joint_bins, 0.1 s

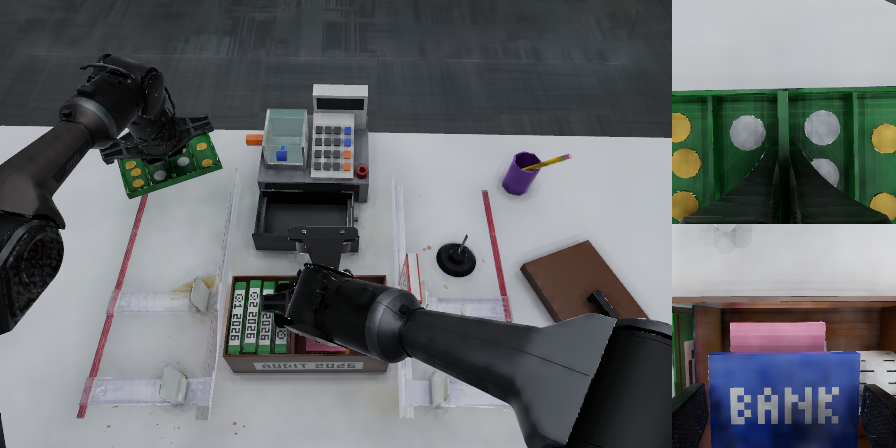R joints 55 106 -63 -22 43 69, 259 -29 86, 26 1 -97, 0 -100 -1, 82. L joints -10 127 -109 10 59 -42, 516 234 107, 30 14 -94, 41 -91 -1, 5. Camera 13 -38 692, 54 0 -84, 0 -100 0

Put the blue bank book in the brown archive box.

128 128 128 128 128 128 242 124 121 141 130 121 126 0
